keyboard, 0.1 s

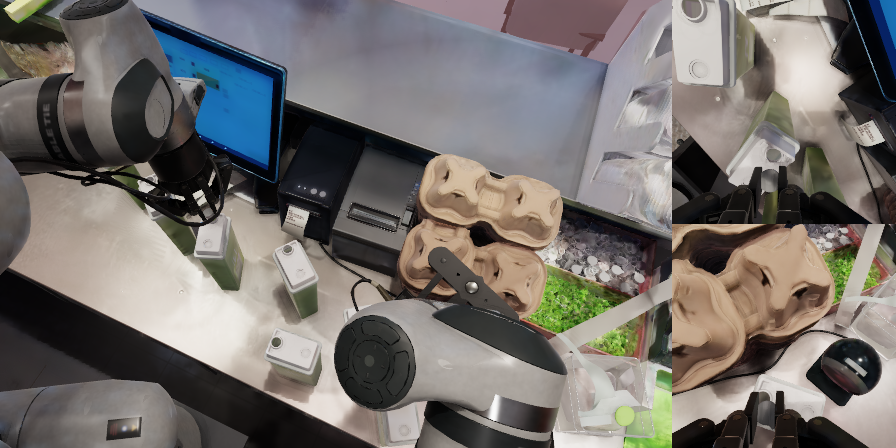R 157 672 172, 37 88 30, 65 -2 -76, 18. L -208 671 359, 11 98 -15, 84 -1 54, 17. Camera 906, 0 89 45, 100 0 0

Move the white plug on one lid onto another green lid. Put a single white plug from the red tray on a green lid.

R> x18 L> x17
